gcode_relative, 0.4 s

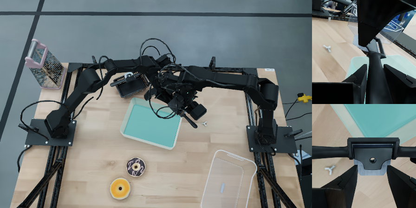R 101 -95 120, -3 1 -100, 75 67 -2, 34. L 130 -40 103, -79 -58 -20, -61 69 40, 18. Camera -298 21 1029, 41 1 -91, 3 -100 1

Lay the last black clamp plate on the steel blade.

T1 G91 G1 X0.0 Y0.5 Z10.1 A0.6 B-0.4 C-1.5 S30.1
T2 G91 G1 X0.0 Y0.0 Z0.0 A0.0 B0.0 C0.0 S0.0
